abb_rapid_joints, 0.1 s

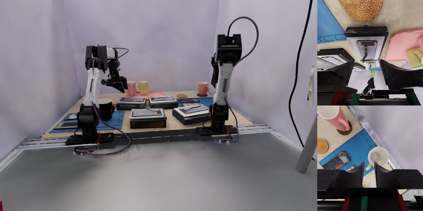R joints -21 83 59 -18 11 10, 358 -470 145, 60 -45 -66, -59 -81 1, 31. L joints -8 129 124 -86 10 -88, 418 180 123, -5 -17 -98, 98 -18 -2, 86. Camera -662 72 419, 93 -11 -36, -12 -99 0
T_ROB_R: MoveAbsJ [-21.3,83.2,58.6,-17.5,11.2,10.1], vmax, fine, tool0;
T_ROB_R: g_MoveTo 31.1;
T_ROB_L: MoveAbsJ [-8.1,128.9,124.3,-86.0,10.3,-88.2], vmax, fine, tool0;
T_ROB_L: g_MoveTo 85.8;

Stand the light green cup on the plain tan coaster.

T_ROB_R: MoveAbsJ [-22.5,90.3,57.9,-8.9,9.4,8.4], vmax, fine, tool0;
T_ROB_R: g_MoveTo 31.6;
